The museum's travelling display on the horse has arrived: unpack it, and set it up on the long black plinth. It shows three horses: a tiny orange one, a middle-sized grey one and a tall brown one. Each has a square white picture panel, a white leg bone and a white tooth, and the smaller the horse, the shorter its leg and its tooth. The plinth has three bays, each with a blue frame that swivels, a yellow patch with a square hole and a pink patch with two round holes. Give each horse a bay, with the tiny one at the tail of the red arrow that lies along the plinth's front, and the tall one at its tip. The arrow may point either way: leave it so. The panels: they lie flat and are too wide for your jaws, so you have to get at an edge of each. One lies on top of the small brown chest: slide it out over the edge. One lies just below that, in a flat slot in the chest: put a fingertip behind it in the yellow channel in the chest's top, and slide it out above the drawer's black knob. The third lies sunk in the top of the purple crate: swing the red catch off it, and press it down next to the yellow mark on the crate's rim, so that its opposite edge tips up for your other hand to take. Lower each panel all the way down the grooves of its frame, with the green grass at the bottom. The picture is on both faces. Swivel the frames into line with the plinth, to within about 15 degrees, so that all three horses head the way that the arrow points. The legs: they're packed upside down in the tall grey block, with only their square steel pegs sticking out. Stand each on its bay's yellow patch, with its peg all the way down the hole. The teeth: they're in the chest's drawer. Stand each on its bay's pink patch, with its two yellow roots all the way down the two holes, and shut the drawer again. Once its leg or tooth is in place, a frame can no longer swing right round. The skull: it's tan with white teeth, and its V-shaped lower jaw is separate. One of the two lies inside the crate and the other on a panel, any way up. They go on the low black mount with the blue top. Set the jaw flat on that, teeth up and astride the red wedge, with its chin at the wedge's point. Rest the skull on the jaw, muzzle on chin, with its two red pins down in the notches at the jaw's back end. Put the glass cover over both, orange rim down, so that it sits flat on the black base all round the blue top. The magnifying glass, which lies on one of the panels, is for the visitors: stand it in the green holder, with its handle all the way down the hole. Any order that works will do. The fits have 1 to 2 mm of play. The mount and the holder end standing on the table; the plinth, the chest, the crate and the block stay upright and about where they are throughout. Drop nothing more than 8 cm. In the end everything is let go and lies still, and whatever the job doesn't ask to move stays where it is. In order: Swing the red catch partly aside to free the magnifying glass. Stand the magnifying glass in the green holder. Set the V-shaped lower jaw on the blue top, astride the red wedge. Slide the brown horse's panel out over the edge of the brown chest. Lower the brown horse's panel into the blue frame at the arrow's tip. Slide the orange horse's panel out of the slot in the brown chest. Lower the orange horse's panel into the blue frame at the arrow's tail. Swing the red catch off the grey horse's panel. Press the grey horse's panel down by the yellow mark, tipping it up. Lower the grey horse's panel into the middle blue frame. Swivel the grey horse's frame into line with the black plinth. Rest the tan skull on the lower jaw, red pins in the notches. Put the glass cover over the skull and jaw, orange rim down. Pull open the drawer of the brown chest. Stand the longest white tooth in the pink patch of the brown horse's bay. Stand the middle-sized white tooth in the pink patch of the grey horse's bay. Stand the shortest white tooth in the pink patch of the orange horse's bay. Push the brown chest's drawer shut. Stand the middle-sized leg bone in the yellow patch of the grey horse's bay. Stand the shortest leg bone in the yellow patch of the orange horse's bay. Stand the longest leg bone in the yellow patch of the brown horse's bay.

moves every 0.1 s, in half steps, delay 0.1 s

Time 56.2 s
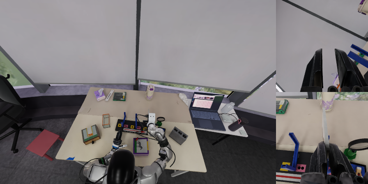C547 R531701364502550587600501497005e553697296 L471717343524449583546581536019e425724279

R516488503503506500496
R512488502
R510488503
R510488503
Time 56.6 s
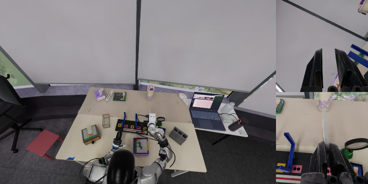C547 R532702364504550587600499496005e553698296 L471717343524449583546581536019e425724279

R509490502
R504492501
R504494501
R503496500
